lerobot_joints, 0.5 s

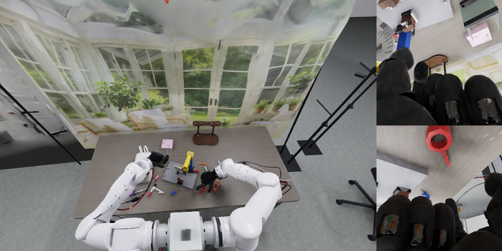R joints -22 -43 -21 -75 -66 -50 -45, 318 -125 82, -53 17 -83, -23 -97 -5, 56, tips -35 -115 210, -20 -183 206, -10 -118 108, 4 -116 106, 15 -113 97. L joints 76 -37 -69 -123 36 -1 -40, 426 126 265, -12 -47 -88, 97 -26 1, 13, tips -8 147 194, -1 153 180, -8 128 111, 4 125 96, 20 119 86. Camera -103 -8 1268, 65 -3 -76, -5 -100 -1
{"right_j1.pos": -22.1, "right_j2.pos": -42.8, "right_j3.pos": -21.1, "right_j4.pos": -75.5, "right_j5.pos": -65.8, "right_j6.pos": -50.2, "right_j7.pos": -45.4, "right_grip.pos": 58, "right_thumb_x.pos": -35.3, "right_thumb_y.pos": -114.8, "right_thumb_z.pos": 209.9, "right_index_x.pos": -20.4, "right_index_y.pos": -182.7, "right_index_z.pos": 206.0, "right_middle_x.pos": -9.8, "right_middle_y.pos": -117.6, "right_middle_z.pos": 108.0, "right_ring_x.pos": 4.2, "right_ring_y.pos": -115.5, "right_ring_z.pos": 106.5, "right_little_x.pos": 15.2, "right_little_y.pos": -112.7, "right_little_z.pos": 96.6, "left_j1.pos": 76.3, "left_j2.pos": -36.6, "left_j3.pos": -69.5, "left_j4.pos": -123.1, "left_j5.pos": 35.7, "left_j6.pos": -0.7, "left_j7.pos": -40.3, "left_grip.pos": 14, "left_thumb_x.pos": -7.8, "left_thumb_y.pos": 146.9, "left_thumb_z.pos": 194.3, "left_index_x.pos": -0.9, "left_index_y.pos": 153.5, "left_index_z.pos": 180.1, "left_middle_x.pos": -7.9, "left_middle_y.pos": 128.4, "left_middle_z.pos": 111.2, "left_ring_x.pos": 4.3, "left_ring_y.pos": 124.9, "left_ring_z.pos": 96.3, "left_little_x.pos": 20.3, "left_little_y.pos": 118.7, "left_little_z.pos": 86.2}

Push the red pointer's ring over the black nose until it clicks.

{"right_j1.pos": -19.5, "right_j2.pos": -48.4, "right_j3.pos": -25.4, "right_j4.pos": -66.9, "right_j5.pos": -70.7, "right_j6.pos": -49.6, "right_j7.pos": -51.2, "right_grip.pos": 58, "right_thumb_x.pos": -35.3, "right_thumb_y.pos": -114.7, "right_thumb_z.pos": 209.9, "right_index_x.pos": -20.4, "right_index_y.pos": -182.7, "right_index_z.pos": 206.0, "right_middle_x.pos": -9.7, "right_middle_y.pos": -117.6, "right_middle_z.pos": 108.1, "right_ring_x.pos": 4.2, "right_ring_y.pos": -115.5, "right_ring_z.pos": 106.5, "right_little_x.pos": 15.1, "right_little_y.pos": -112.8, "right_little_z.pos": 96.4, "left_j1.pos": 76.3, "left_j2.pos": -36.6, "left_j3.pos": -69.5, "left_j4.pos": -123.1, "left_j5.pos": 35.7, "left_j6.pos": -0.7, "left_j7.pos": -40.3, "left_grip.pos": 17, "left_thumb_x.pos": -7.2, "left_thumb_y.pos": 147.2, "left_thumb_z.pos": 194.1, "left_index_x.pos": -0.7, "left_index_y.pos": 152.9, "left_index_z.pos": 179.7, "left_middle_x.pos": -8.0, "left_middle_y.pos": 128.5, "left_middle_z.pos": 111.1, "left_ring_x.pos": 4.3, "left_ring_y.pos": 124.9, "left_ring_z.pos": 96.3, "left_little_x.pos": 20.3, "left_little_y.pos": 118.7, "left_little_z.pos": 86.2}
